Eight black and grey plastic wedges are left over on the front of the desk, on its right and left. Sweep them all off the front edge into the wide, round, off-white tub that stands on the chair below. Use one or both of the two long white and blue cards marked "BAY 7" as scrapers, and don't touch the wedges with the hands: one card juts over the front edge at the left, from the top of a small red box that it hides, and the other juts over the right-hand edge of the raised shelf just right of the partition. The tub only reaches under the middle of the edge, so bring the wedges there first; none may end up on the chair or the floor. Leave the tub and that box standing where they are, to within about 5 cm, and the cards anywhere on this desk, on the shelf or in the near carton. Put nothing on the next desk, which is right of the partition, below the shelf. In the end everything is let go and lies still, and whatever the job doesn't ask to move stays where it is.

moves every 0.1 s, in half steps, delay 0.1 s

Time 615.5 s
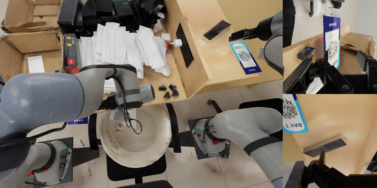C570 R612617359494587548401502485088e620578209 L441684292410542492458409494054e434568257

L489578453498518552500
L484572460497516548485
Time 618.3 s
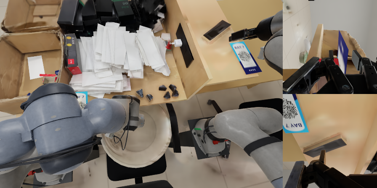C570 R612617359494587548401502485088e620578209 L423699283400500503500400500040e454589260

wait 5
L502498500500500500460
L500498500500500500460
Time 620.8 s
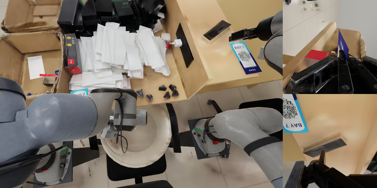C570 R612617359494587548401502485088e620578209 L429686282405532505468406494002e433566253

L524472462506490444498
L524472462506490444498
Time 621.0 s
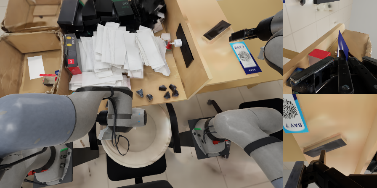C570 R612617359494587548401502485088e620578209 L431684280412548505452413491002e422558249

L522472464506490444498
L522470464506492444498
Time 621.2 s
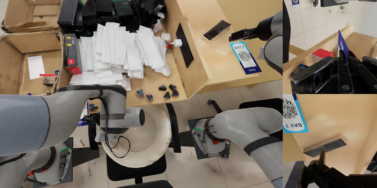C570 R612617359494587548401502485088e620578209 L433683279417556505444418490002e415555246

L520472464506492444498
L520472464506492444498
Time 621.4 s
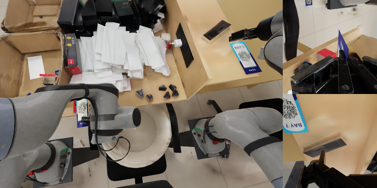C570 R612617359494587548401502485088e620578209 L435681277428569506431429487002e402551242

L520474464506492442498
L520474464506490442498
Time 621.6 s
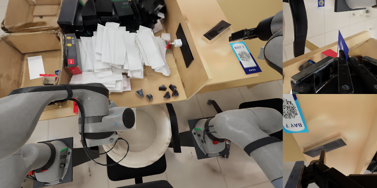C570 R612617359494587548401502485088e620578209 L436680275435576507424437485002e394550239

L515478471505492458498
L508482479501494474498
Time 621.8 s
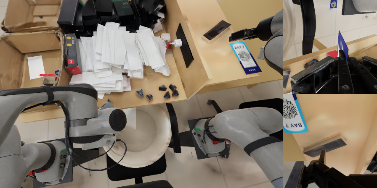C570 R612617359494587548401502485088e620578209 L437678273448585508415450482002e381550235

L507488487500496486498
L513494491497496494498
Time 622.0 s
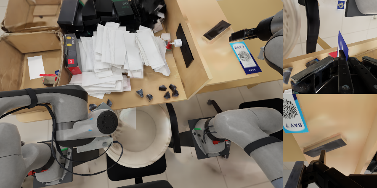C570 R612617359494587548401502485088e620578209 L436677272452587509413454482002e375551233

L517496494496496498498
L517496494496494498498
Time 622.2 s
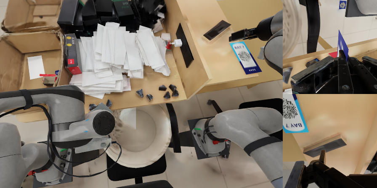C570 R612617359494587548401502485088e620578209 L436677272452587509413454482002e374551232

L517496496
L514494500
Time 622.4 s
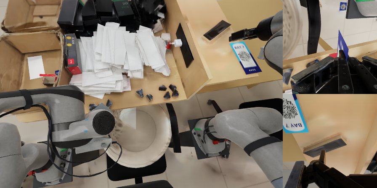C570 R612617359494587548401502485088e620578209 L436677271453588508413455481002e374551232

L512494501
L508496503
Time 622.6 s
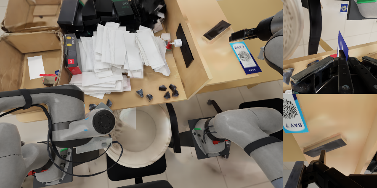C570 R612617359494587548401502485088e620578209 L438677271454589507412456480002e374551232

hold
hold
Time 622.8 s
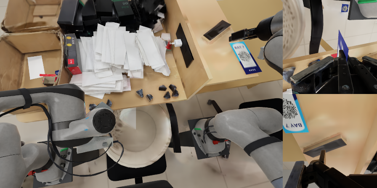C570 R612617359494587548401502485088e620578209 L438676271454589507412456480002e375551232

hold
hold
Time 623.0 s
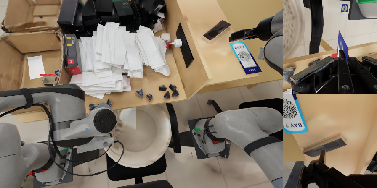C570 R612617359494587548401502485088e620578209 L438677271454588507413456480002e375551232

hold
hold
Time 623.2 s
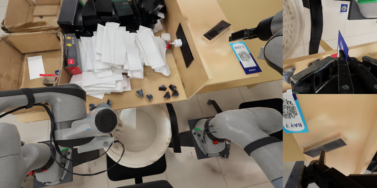C570 R612617359494587548401502485088e620578209 L438677271453588507413455480002e376551233

hold
hold
